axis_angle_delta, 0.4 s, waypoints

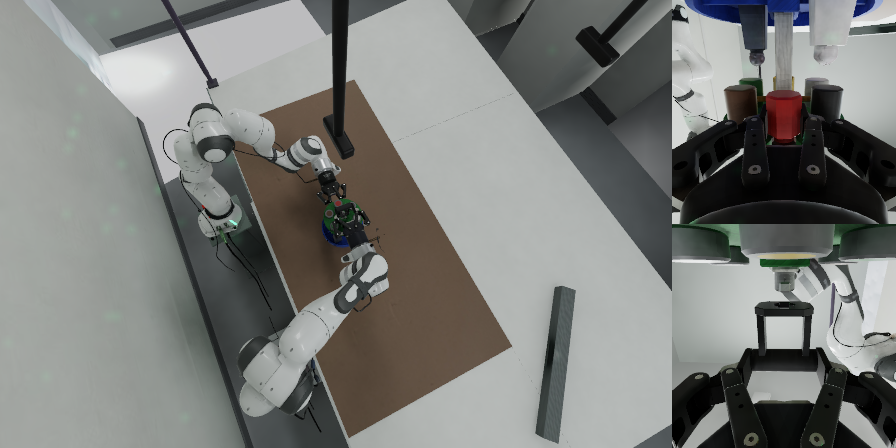R 481 41 334, 6 100 0, -100 6 1, 64. L 485 96 211, -8 -100 -2, 100 -8 0, 35. Camera 273 -331 1453, 13 28 -95, 91 -42 0

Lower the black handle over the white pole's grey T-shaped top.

right position: -0.1 0.0 -1.2; rotation: -0.96 -0.27 -0.05 0.6; gripper: 2.4
left position: 0.0 0.0 0.0; gripper: 0.0
